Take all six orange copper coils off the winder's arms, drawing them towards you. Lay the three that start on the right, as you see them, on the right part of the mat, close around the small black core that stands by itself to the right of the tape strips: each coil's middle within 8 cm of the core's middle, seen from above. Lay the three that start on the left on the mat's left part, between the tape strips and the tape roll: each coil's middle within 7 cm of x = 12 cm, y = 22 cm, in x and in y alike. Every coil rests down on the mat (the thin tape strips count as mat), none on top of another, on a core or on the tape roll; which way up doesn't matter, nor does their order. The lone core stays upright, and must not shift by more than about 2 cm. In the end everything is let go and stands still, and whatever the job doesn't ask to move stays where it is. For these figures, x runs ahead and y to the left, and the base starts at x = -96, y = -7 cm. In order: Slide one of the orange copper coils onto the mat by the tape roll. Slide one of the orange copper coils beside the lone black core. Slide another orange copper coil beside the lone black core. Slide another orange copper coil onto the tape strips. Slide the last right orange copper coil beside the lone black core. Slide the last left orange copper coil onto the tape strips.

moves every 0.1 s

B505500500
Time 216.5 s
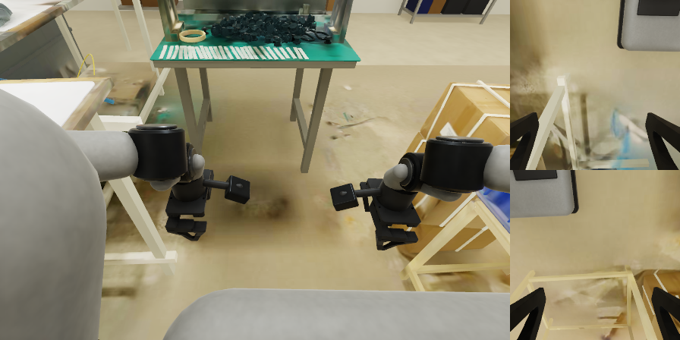C545 R565615320502600497505502600089e617526268 L473612323500600501500501400089e417526271

B510500500
B515500501
B518500501
B519501501
B519501501
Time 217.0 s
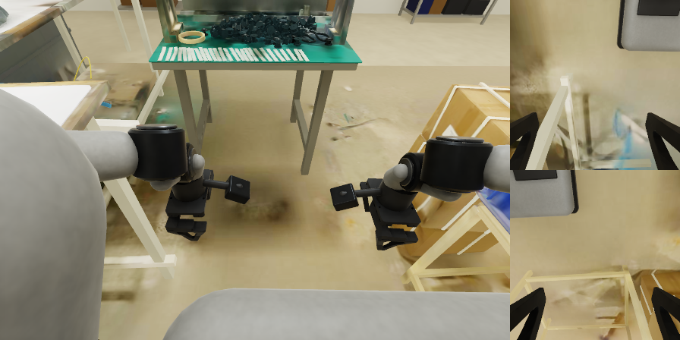C547 R564617318502600497507502600089e615529265 L472614323500600501499501400090e415528272

B519501501
B519501500
B519501500
B519501501
B519501501
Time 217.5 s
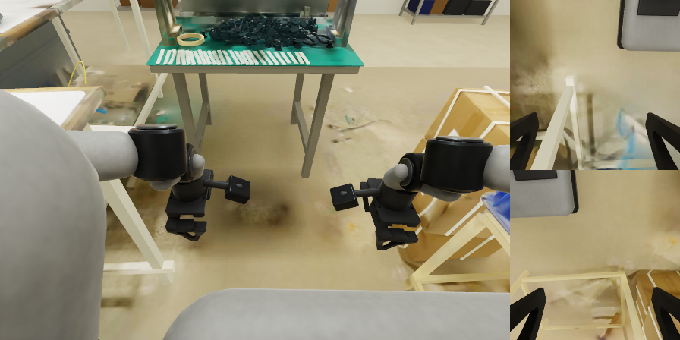C546 R565616320502600497504502600089e617528268 L472613322500600501501501400090e417527269

B519501501
B519501501
B519501501
B519501501
B519501501
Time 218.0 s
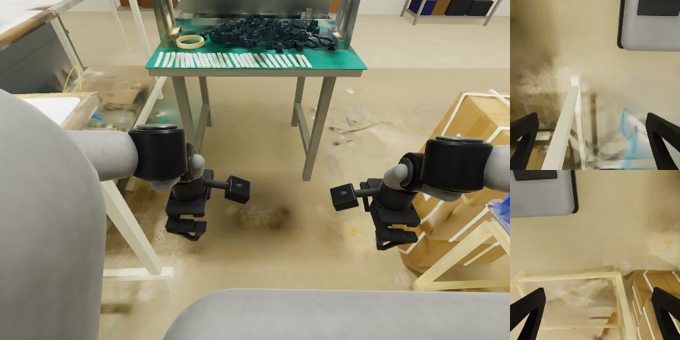C545 R565620319502600497505502600089e617532267 L473617323500600501500501400090e416531271

B519501501
B519501501
B519501500
B520501500
B520501501
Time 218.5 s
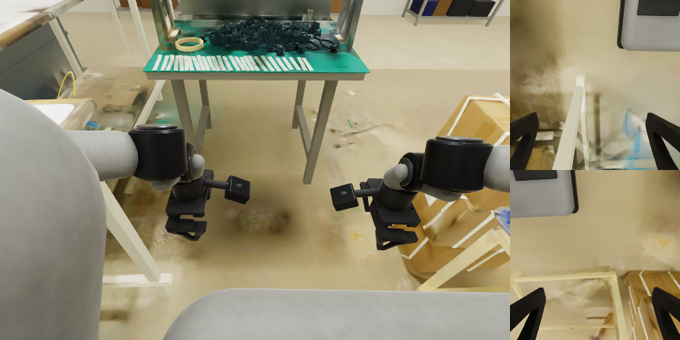C545 R566615320502600497505502600089e617526267 L473612323500600501500501400090e417525271

B520501501
B519502501
B519502501
B519502501
B519501501
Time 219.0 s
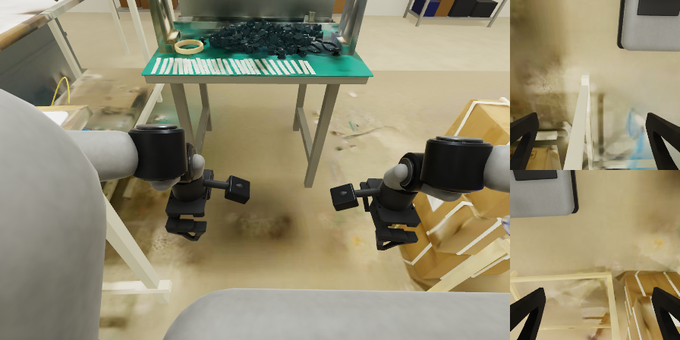C546 R563613321502600497504502600089e615524268 L470610323500600501501501400090e415524270

B519501501
B519501501
B519501501
B519501501
B519501501
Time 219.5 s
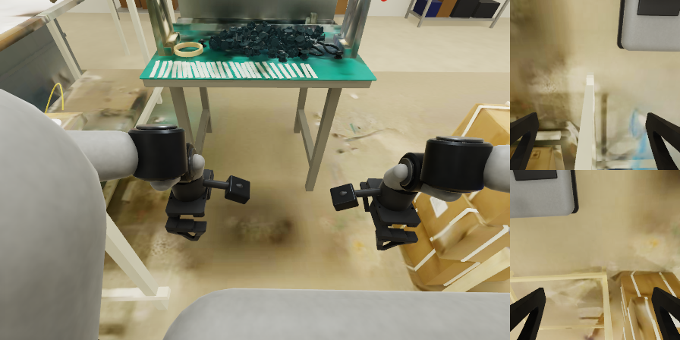C546 R562617322502600497505502600089e614529270 L470614325500600501500501400090e414528273

B519501500
B519501500
B520501501
B520501501
B520501501
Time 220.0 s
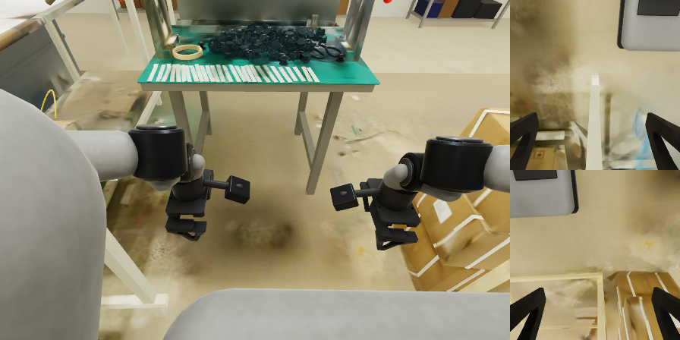C546 R566614316502600497505502600089e618525263 L474611319500600501500501400090e418525267

B519501501
B519502501
B519502501
B519502501
B519501501
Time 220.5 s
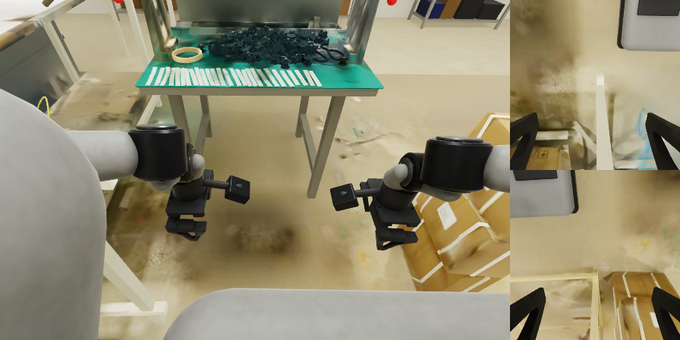C546 R564618316502600497505502600089e616529264 L472615319500600501501501400090e416529266

B519501501
B519501500
B519501500
B519501501
B519501501
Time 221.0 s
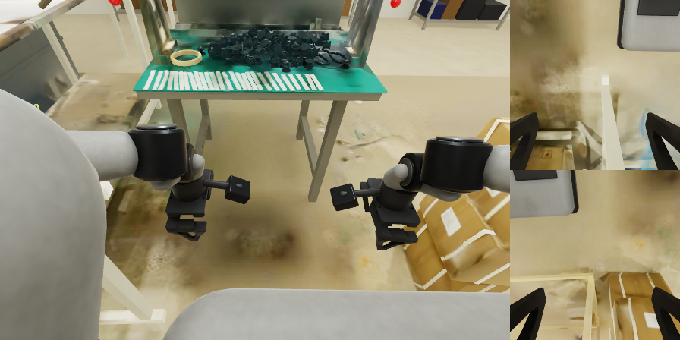C546 R567618321502600497504502600089e619529269 L474615323500600501501501400090e418528270

B519501501
B520501501
B520501501
B520501501
B519501501
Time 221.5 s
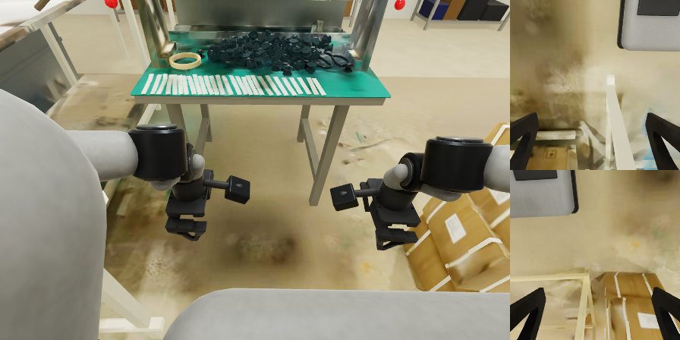C547 R565617320502600497505502600089e616529267 L472614323500600501500501400090e416528271

B519501501
B519502501
B519502501
B519502501
B519501501
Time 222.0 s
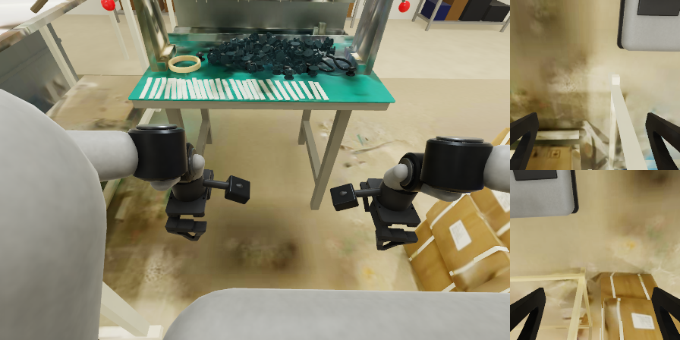C546 R562620321502600497505502600089e614531268 L470617324500600501500501400090e414530272

B519501501
B519501501
B519501501
B519501500
B519501500
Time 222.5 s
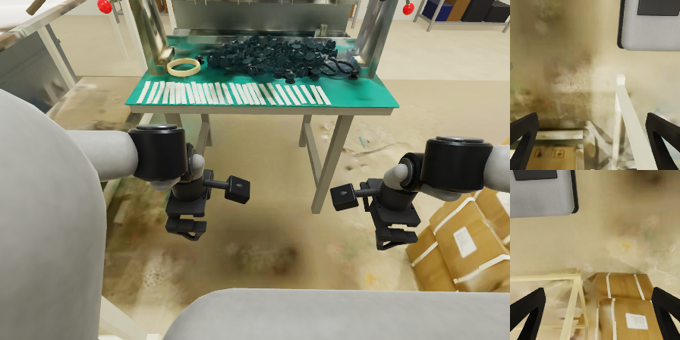C545 R564615322502600497507502600089e614526268 L471612327500600501498501400090e414526275

B519501501
B520501501
B520501501
B520501501
B519501501
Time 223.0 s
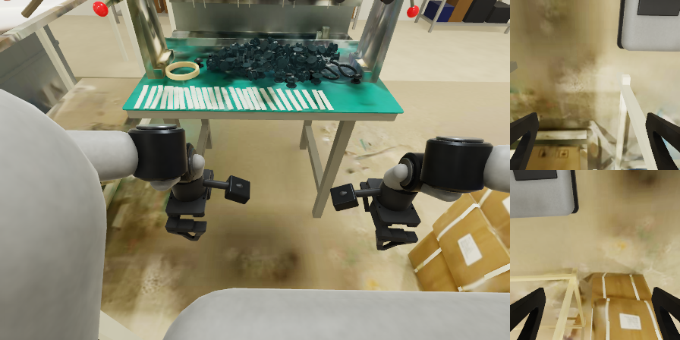C546 R563615321502600497504502600089e615526268 L471612323500600501501501400090e415526270

B519501501
B519502501
B519502501
B519502501
B519501501
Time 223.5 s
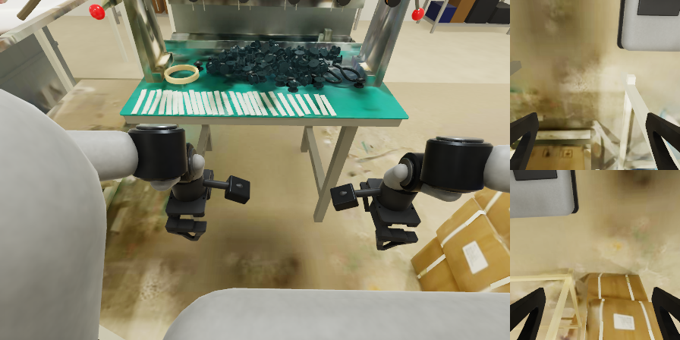C547 R565619317502600497506502600089e617530264 L473616321500600501500501400090e416530269

B519501501
B519501501
B519501500
B519501500
B514501500
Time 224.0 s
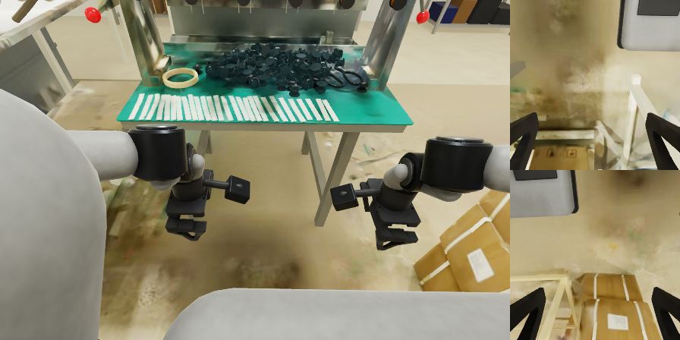C546 R566614323502600497504502600089e618526270 L474612326500600501501501400090e418525272

B509501501
B505501500
hold
hold
hold
hold
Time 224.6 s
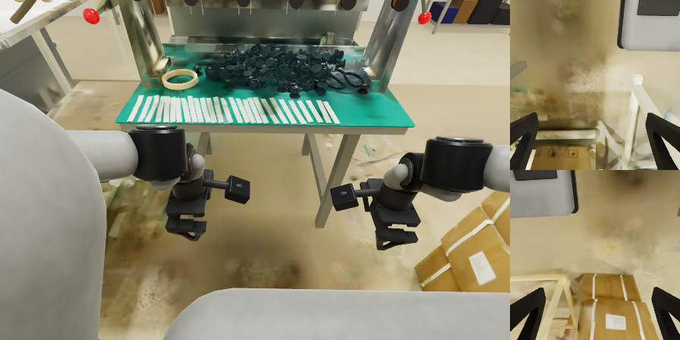C546 R564617320502600497505502600089e616528268 L472614323500600501501501400090e416528270

R503485517507503500482 L496485516506495499482
R505471535514506499482 L491470531513490499482
R507462545518508499490 L490460541517488498491
R505463542517508499500 L494460538515489496500
R504466539516508500500e496488505 L498459539515491494500e503483499
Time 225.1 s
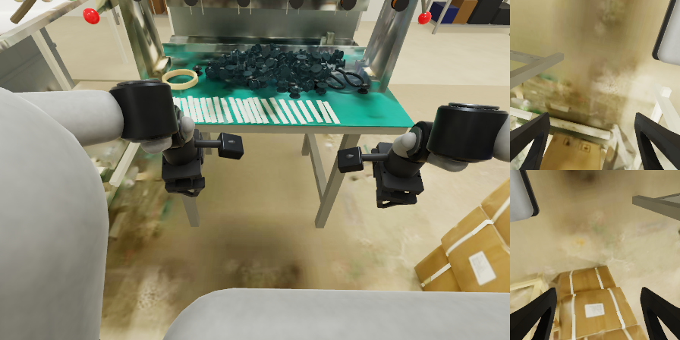C546 R567603337505598521516479596070e616526268 L470599339503597523517522404071e415525269

R503466540517507500500e495489507 L501460537514492493500e504483501
R504465542518507500500 L506457542514493493500
R504466541518507501500 L512454544515495491500
R502476532514506502500 L516465533511497491500
R502485524510506502500 L515473526508498493500
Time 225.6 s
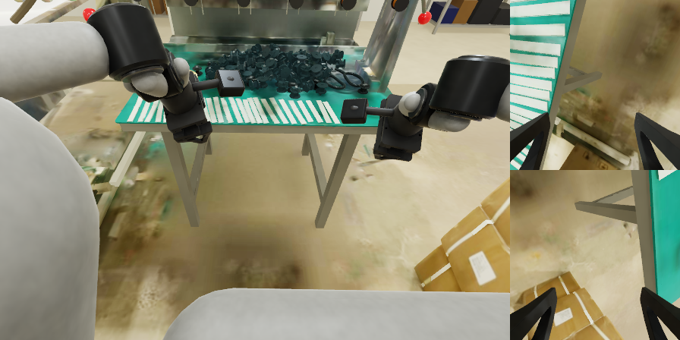C546 R569587356507587548526452584070e615525271 L473579358512588546531540414071e417521271

R501487521509505502500e497499506 L517478522506499493500e507496511
R500490514507503502500e497494503 L511485515504500495500e506493507
R500487515508502502500 L512479517505500496500
R498484519509503503500 L518476519505500494500
R499483522510504504500 L522472523506500493500
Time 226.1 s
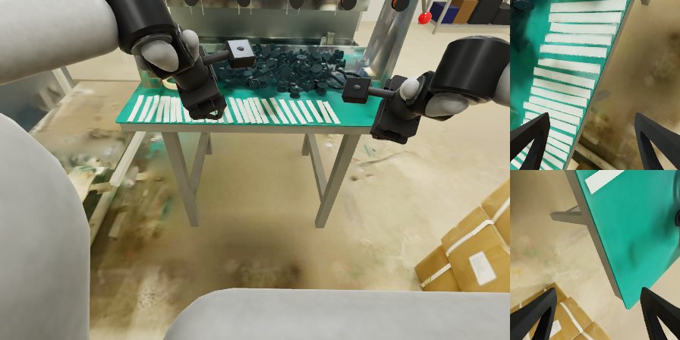C546 R569580366508579561533441573070e614526273 L480570367520583553536544418071e419521276

R499492513506502503500 L514482515504500495500
R500495511506502504500 L515484514504500495500
R500491515508503505500 L520481516504500494500
R500487519510504506500e499502504 L525475520505500493500
R499494512506502504500e498498503 L518485512503500495500
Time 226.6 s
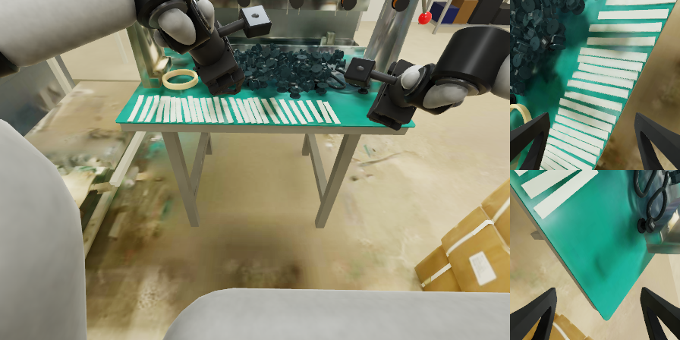C546 R569575373506571571541434563070e614529275 L489560375528576559540546421071e423524283

R499492511506502504500 L517484512504500495500
R497487514508502506500 L521481515504500494500
R497487517509503508500 L527476518505500492500
R498496510505502505500 L520486510502500494500
R498497508504502506500 L520485509503499494500
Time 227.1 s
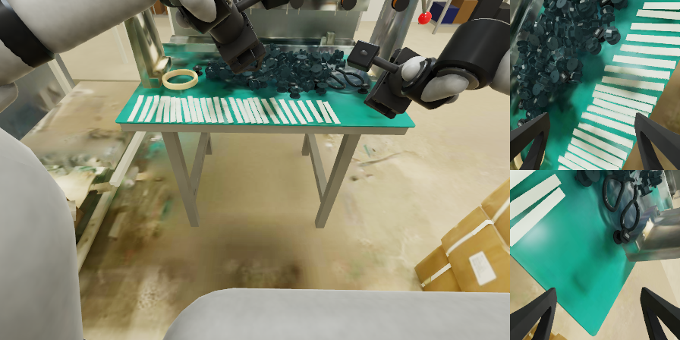C546 R568569379503562579549431553070e615531276 L499552381535568564545548425071e427527289

R497493511506502509500 L523482512504497493500
R498490514508503510500 L529477515506497491500
R499498508504502506500 L521487509503499493500
R497497508504502509500 L519488508503496491500
R496491511507502513500 L522482512505492488500
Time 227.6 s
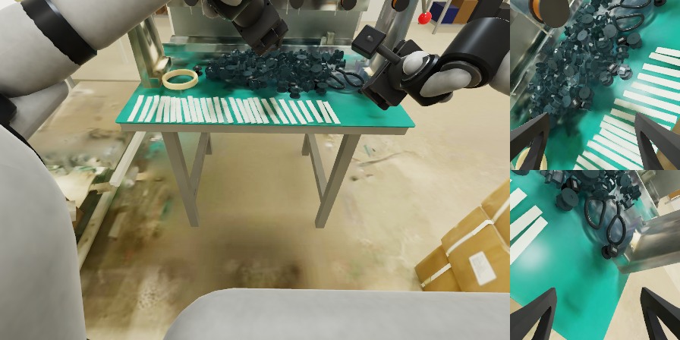C546 R567565384497552585561434543070e615536277 L508542388538557573557548433071e434533297

R498493509505502510500 L521486508504494490500
R498498507503502511500e501520501 L517492503503494490500
R496493508505502516500e501525501 L510490505505490488500
R494492507505502519500 L509489504506489486500
R491497503502501519500 L510492499505490485500
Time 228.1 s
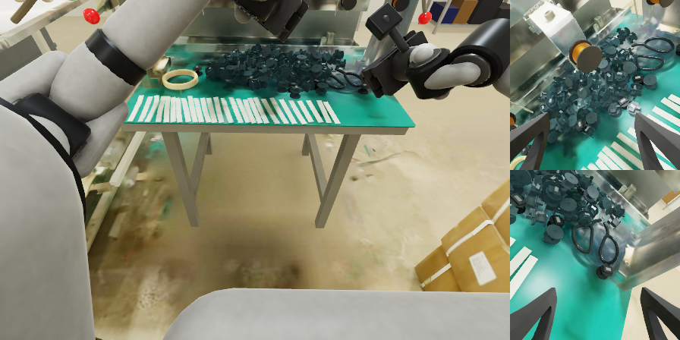C546 R566560388489543590578448535070e615545277 L513535391534541585577540450071e444548303

R496492503501503519500 L501493500506489486500e541563508
R498488502501504519500e498523501 L499495499506489486500
R500488501499505518500e495526504 L498499497505489484500
R499492498497505518500 L494497497506488485500e545546493
R500488497495507517500 L488495498508488485500
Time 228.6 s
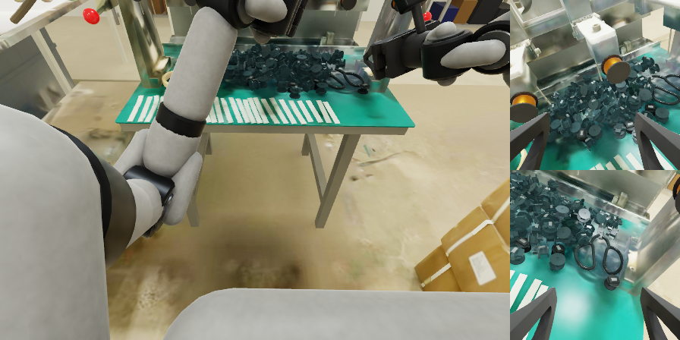C546 R568552389485539591593473526070e610558280 L510532391522523595593525472071e464573303

R501485497495509518500e435576534 L486496498508489486500
R499484498495510517500e426554539 L484496498508489487500
R499481499497509513500 L485496497507490488500
R500480500498507509500 L489497497506493491500
R503481501499507506500 L491498498505495493500
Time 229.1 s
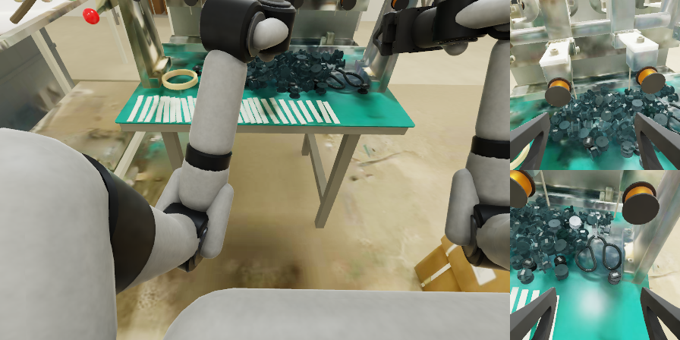C546 R570544388491542590599494512070e584577294 L503531390509509599599509491071e475585297

R505486502499506504500 L492497499504496494500e515506486
R505489501498505502500 L493497499503496495500e515500483
R507491500498505502500 L496493498503498496500
R505492499498504502500 L497493498502499497500
R503491499499504501500 L496493499502498498500
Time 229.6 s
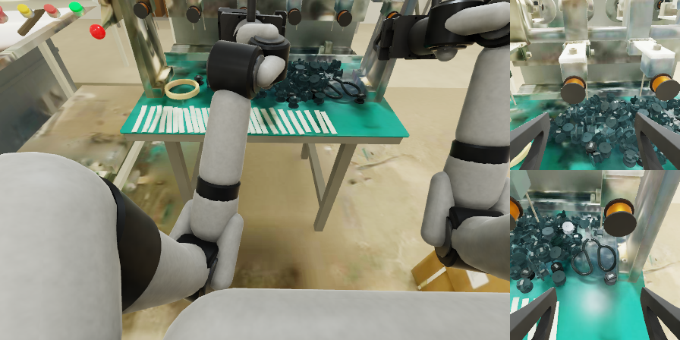C546 R572548387498544590600499503070e576581293 L500539390505504600600502495071e478594288

R503491499499504501500 L496495499502498498500e514494485
R502493499499503501500 L496497499502498498500e517495483
R503493499498503501500 L498497499501499497500
R502494499 L498492499502499498500
R501496499 L499495499e509495493
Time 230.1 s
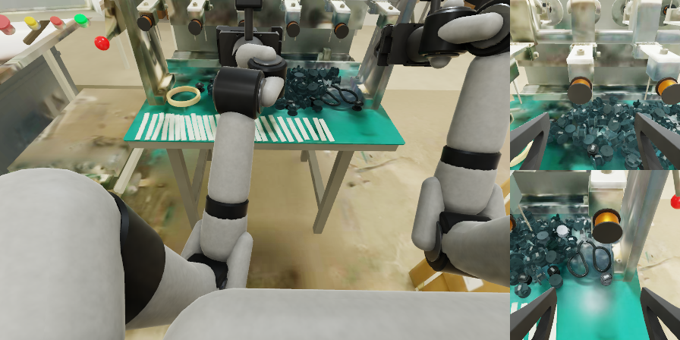C545 R574549392499545589600500501070e576581297 L498543392499502600600500501071e484595285

R500498499 L499496499e508498496
L502497499
L501496499
L501496500
L501496500
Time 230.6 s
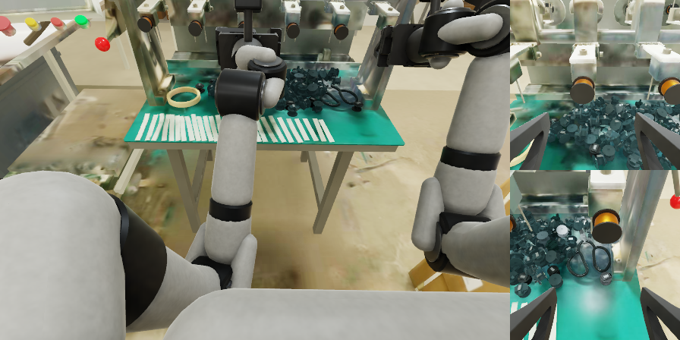C545 R574550391499545589600500501070e576581297 L498543392499502600600500501071e486596285

L501496500
L501496500
L501497500
L501497500
L500497499
L500498499
L500498500
hold
L500498500
hold
L500498500
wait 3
R501496504508500500490 L498499503505500500491
R501494507516500501490 L497499506510500500491
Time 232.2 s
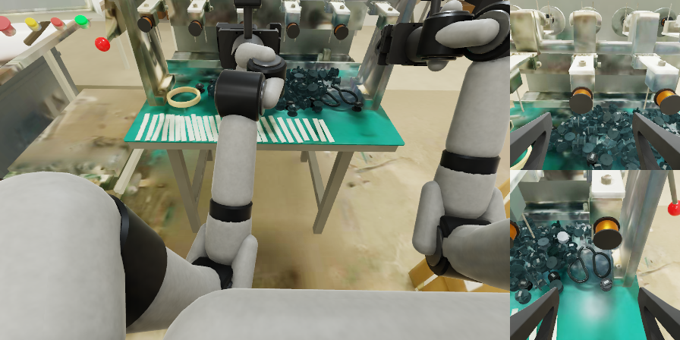C545 R573548392500538593600500500063e576583295 L498540392500494600600499500064e487596284

R503498508519500500495 L496506508510500501494
R504501508519500499500e502524473 L497513510508500501500e510507485
R503499508519499499500e494523476 L497509509509500501500e515506487
R500498508519499501500 L497508510509500499500
R498498508519498501500 L497506510509499500500
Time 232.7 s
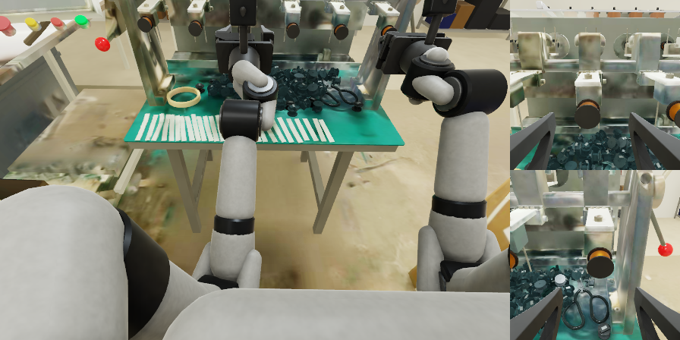C545 R575545396500502600600501500060e577593283 L496541396500475597600500500061e489599279

R500499509519499500500 L499506510509500500500
R503503510518500499500e489512486 L499505510510500500500e509499498
R501503511518499500500e485510491 L498506511510500499500e511498500
R500501511519499501500 L499506511509500499500
R499501511519499500500 L498504511509501500500
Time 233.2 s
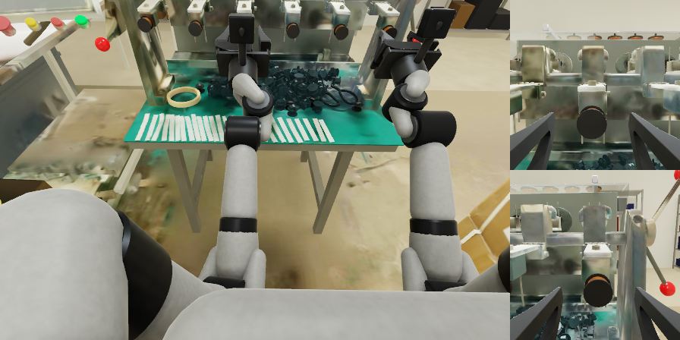C545 R576543401501467594600501499060e572598279 L495543401499457590600500501061e491599279

R500501511519499500500 L499503512510501500500
R500500511519499500500 L501500511511501499500e507491512
R499499508511499500500 L501500508506500499500e510493507
R497495507505499499500 L501499507502500499500
R497492506505499499500 L500499507
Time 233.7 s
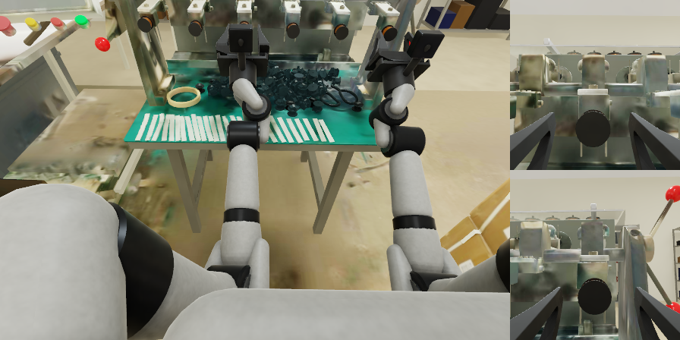C545 R576544404502448585600501499060e569597282 L495543404499446584600499501061e493596283

R498496507504499499500 L500501508501500500500
R499499507503499500500 L500502507502500500500
R499497506503499499500 L500501507
R499496506504499499500 L500500507501500499500
R500496506504499499500 L500500506
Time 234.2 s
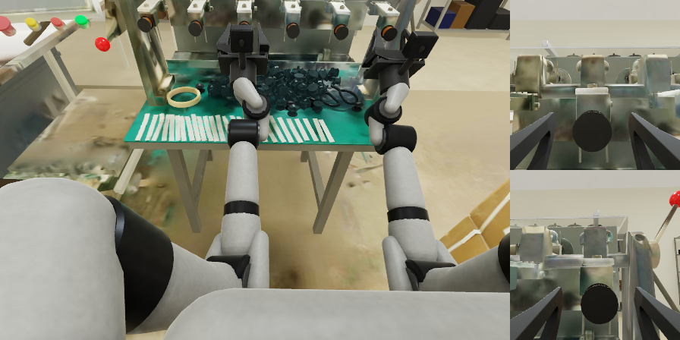C545 R575544407501443582600501500060e568595285 L495543407500444583600500501061e493594286

R501498505 L500501504
R502497502 L499501502
R501496500 L499501502
R501498500 L499501502
R501498501
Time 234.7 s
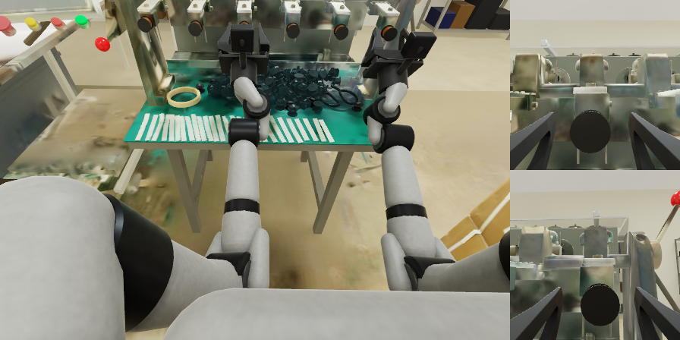C545 R575543408501443582600501500060e567594286 L495543408500444583600500500061e493594286

R501498501
R501498500
R501498500
R501498500
R501498500
R501498500
R501498500
R501498501
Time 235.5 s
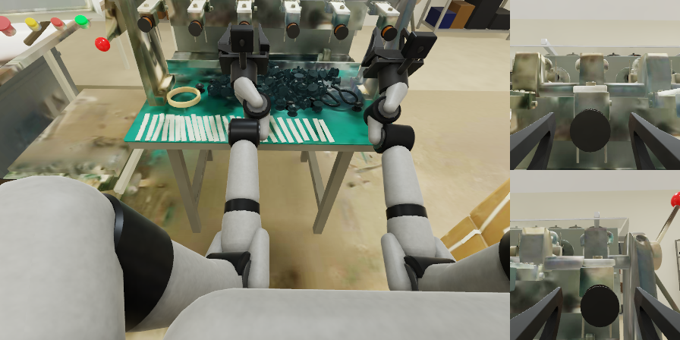C545 R575543408500442582600501500060e567594286 L495543408500444583600500500061e493594286

hold
hold
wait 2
R500499500500500500494 L499500500501500500494
R500500500500500500494 L499500501501500500494
R500501500500500500488 L499501501500500500488
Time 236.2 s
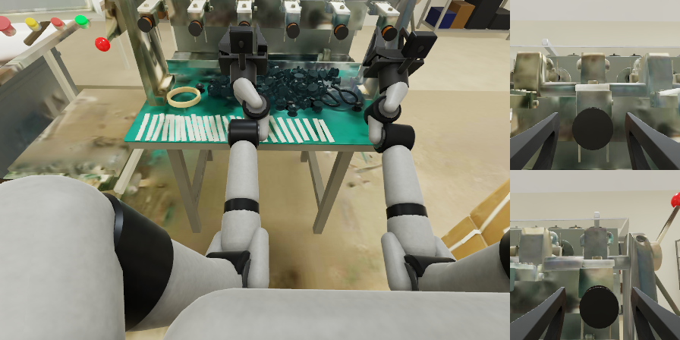C545 R576543408500442581600501500053e567594286 L495543408499443582600500500053e493594287

R500501501500500500488 L500499500500501500488
R500500501499500500488 L500498500500501500488
R500499500500500500488 L500498500500500501488
R500499492499500500488 L501499492498500501488
R500500484497500500488 L501500484497500501488
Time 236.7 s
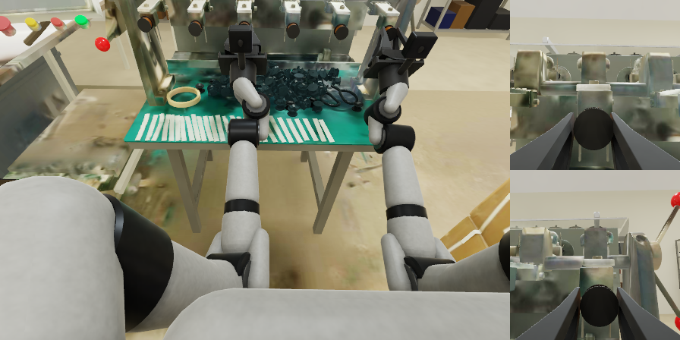C545 R576543406500443582600500500028e568595285 L495543407499444583600498500028e493594285

R502510483490500500488 L493509483491500501488
R504523488483500500488 L484523488484500501488
R505534493481500501494 L481532494482500502494
R505535495483500501494 L484534498483501501494
R504528497487500501494 L488528500487501501494
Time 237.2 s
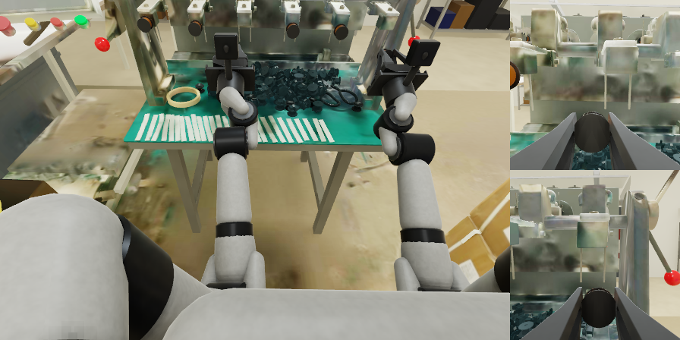C545 R577555403499466594600500501026e571600276 L487554404499466594600498501026e492600277

R505526498488498500504 L485527500488500501504
R506528498488497500500 L484530501487501501500
R505530497488496500500 L483531501487501501500
R502532498487495500500 L482531501487501501500
R502530498486493499500 L482530502487501500500
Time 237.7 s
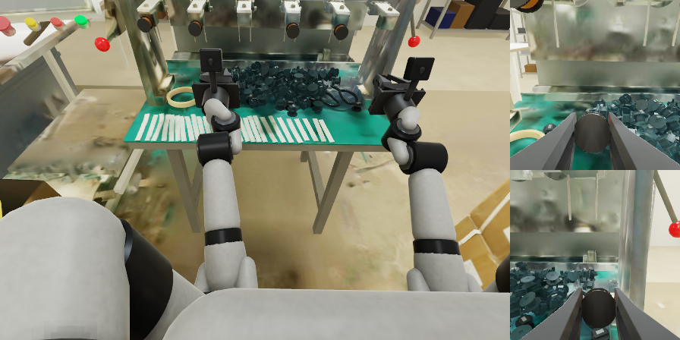C545 R579570403493487599600500507026e575601272 L478570405499488599600499501026e490601275

R503524498489494499500 L483525502489501500500
R503523498488493498500 L484523503488501501500
R502528498486491498500 L481524504487501501500
R504520498489494498500 L485516503490501501500
R504517500489493498500 L485516503489501501500
